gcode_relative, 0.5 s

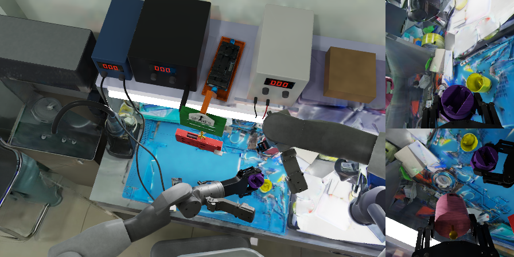R 407 -208 281, 20 -15 -97, -28 94 -20, 55. L 339 -174 145, 25 -88 -40, -67 15 -73, 57. Camera 127 42 1163, 37 -3 -93, -8 -100 0

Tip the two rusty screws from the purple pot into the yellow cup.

T1 G91 G1 X-0.5 Y-0.9 Z-0.1 A0.1 B0.1 C0.0 S44.8
T2 G91 G1 X5.7 Y-25.1 Z6.6 A23.2 B-18.8 C-25.6 S46.5
